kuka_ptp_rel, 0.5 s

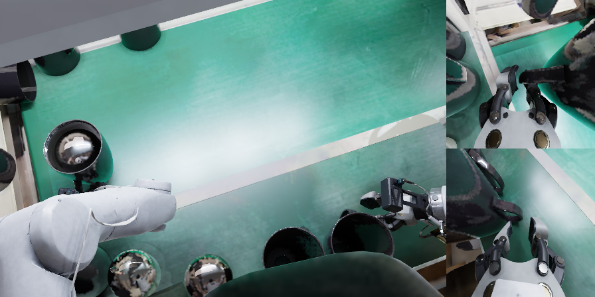R joints 28 -35 -95 -86 -35 -28 -50, 303 -327 79, 18 79 -59, 92 -34 -17, 35. L joints -8 -86 67 -77 -158 10 69, 454 335 62, 30 75 -59, 95 -25 17, 10. Camera 183 36 1018, 34 -6 -94, -18 -98 0

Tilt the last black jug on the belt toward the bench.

R: GRIP(35.3)
L: PTP_REL {A1 -2.82, A2 -0.26, A3 0.72, A4 -3.62, A5 0.78, A6 2.06, A7 1.21}
L: GRIP(0.0)
